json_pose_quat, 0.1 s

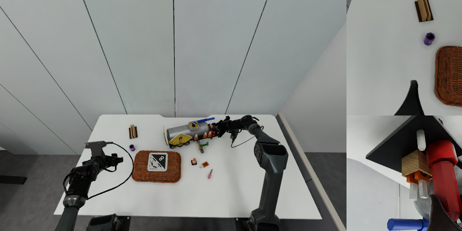R 518 -216 122, 35 60 -72, -86 51 0, 23. L 257 342 255, 60 7 -79, 12 -99 0, 60. Camera -60 24 955, 63 2 -77, 1 -100 -2
{"right": {"position": [0.518, -0.216, 0.122], "rotation": [0.325, -0.460, 0.805, 0.188], "gripper": 0.023}, "left": {"position": [0.257, 0.342, 0.255], "rotation": [0.017, -0.945, -0.056, -0.321], "gripper": 0.060}}

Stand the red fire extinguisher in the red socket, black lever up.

{"right": {"position": [0.517, -0.214, 0.120], "rotation": [0.321, -0.462, 0.804, 0.191], "gripper": 0.000}}
